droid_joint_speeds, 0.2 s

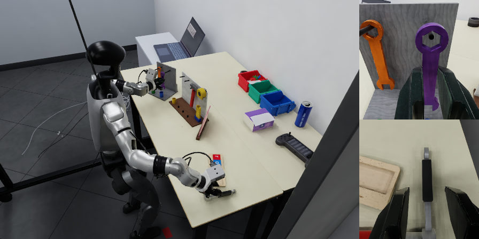R joints -17 -59 -21 35 24 40 37, 298 -445 48, 73 -9 -67, -12 -99 0, 35. L joints -15 56 -30 -21 -58 -5 68, 336 282 115, 86 49 -12, 50 -87 0, 13. Camera -80 -961 913, 30 71 -64, 92 -39 0

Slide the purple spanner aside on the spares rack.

[0.00, 0.00, 0.00, 0.00, 0.00, 0.00, 0.00, 0.57, -0.16, -0.06, 0.03, 0.34, -0.06, 0.00, -0.24, 1.00]
